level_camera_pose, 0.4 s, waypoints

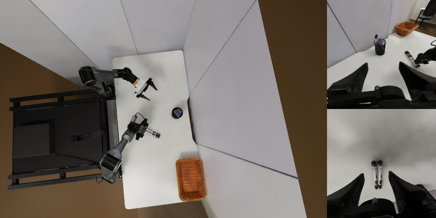R -146 1263 14, 15 98 -8, 40 1 92, 60. L -81 1138 263, 74 44 -51, -57 0 -82, 84. Camera 1320, 0 99 14, 100 0 0
R463816253515598492540501592060 L480785316574544449443500418084

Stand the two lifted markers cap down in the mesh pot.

R462826253515599493540501592059 L480784316574544449443500418085
